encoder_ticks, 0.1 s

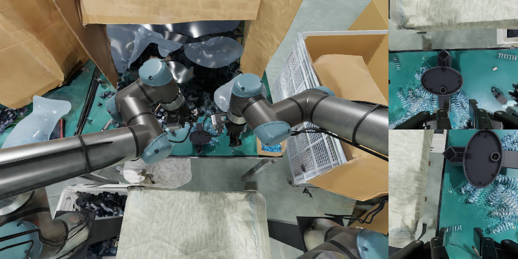R joints 114 -80 116 -121 -88 107, 365 -152 74, -10 0 -99, 99 12 -10, 46. L joints 33 -72 105 -133 -96 -57, 415 28 114, 0 -20 -98, 0 98 -20, 33. Camera 102 -32 742, 42 5 -91, 2 -100 -4
3348,1143,3372,666,1051,3270,46,2425,1223,3247,539,956,1395,33

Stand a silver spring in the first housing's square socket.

3352,1157,3318,734,1064,2938,46,2443,1172,3305,494,917,1146,28
